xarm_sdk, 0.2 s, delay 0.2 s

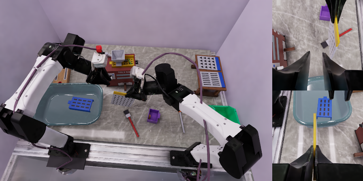R 219 21 243, 0 96 -27, 100 0 -2, 4. L 260 109 281, -2 -87 -49, -100 1 1, 20. Camera -104 -37 849, 49 3 -87, 7 -100 1
right.set_servo_cartesian([219.1, 21.2, 242.8, -176.6, -74.3, 86.8])
right.set_gripper_position(39)
left.set_servo_cartesian([260.1, 108.6, 281.4, 179.0, -60.4, -89.9])
left.set_gripper_position(196)

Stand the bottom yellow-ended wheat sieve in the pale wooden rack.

right.set_servo_cartesian([219.7, 21.1, 245.5, -178.6, -74.6, 88.7])
right.set_gripper_position(0)
left.set_servo_cartesian([250.9, 109.7, 280.7, 178.8, -60.4, -89.2])
left.set_gripper_position(391)
